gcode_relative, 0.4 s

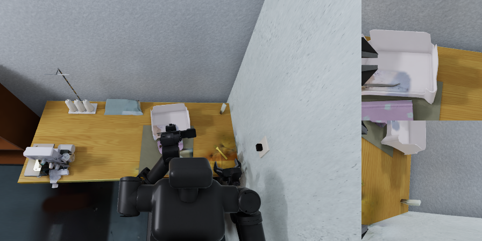R 257 -220 177, 96 15 -24, 15 -99 -1, 107. L 421 77 225, 66 0 -75, -74 -15 -66, 11. Camera -131 35 1338, 48 0 -88, 1 -100 1

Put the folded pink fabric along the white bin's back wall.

T2 G91 G1 X-16.7 Y17.3 Z-67.1 A-4.0 B13.2 C-2.0 S32.3
